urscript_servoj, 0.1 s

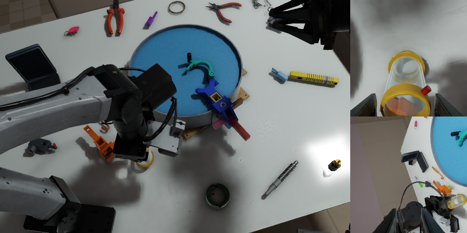R joints 9 87 81 -40 -58 55, 343 -99 316, 23 89 -38, -19 -35 -92, 23. L joints -41 80 50 -60 -1 50, 164 160 80, 1 1 -100, -100 2 -1, 52. Camera -88 -1 737, 46 12 -88, 13 -99 -7
servoj([0.1639, 1.5154, 1.4205, -0.6962, -1.0060, 0.9599]) # right
rq_move(196) # right
servoj([-0.7203, 1.3966, 0.8704, -1.0469, -0.0147, 0.8691]) # left
rq_move(119) # left

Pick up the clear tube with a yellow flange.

servoj([-0.7160, 1.4079, 0.8527, -1.0200, -0.0088, 0.8788]) # left
rq_move(101) # left
